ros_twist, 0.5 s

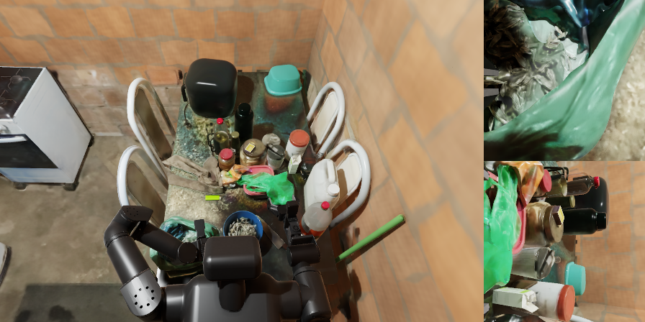R 468 -227 227, 96 13 -24, 14 -99 0, 107. L 266 152 60, 21 17 -96, 21 -97 -13, 14. Camera -83 -6 1379, 54 -3 -84, -3 -100 2

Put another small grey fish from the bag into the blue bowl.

right_twist: {linear: {x: 0.000, y: 0.000, z: 0.000}, angular: {x: 0.00, y: 0.00, z: 0.00}}
right_gripper: {position: 0.107}
left_twist: {linear: {x: -0.001, y: 0.000, z: -0.002}, angular: {x: 0.00, y: 0.00, z: -0.01}}
left_gripper: {position: 0.015}
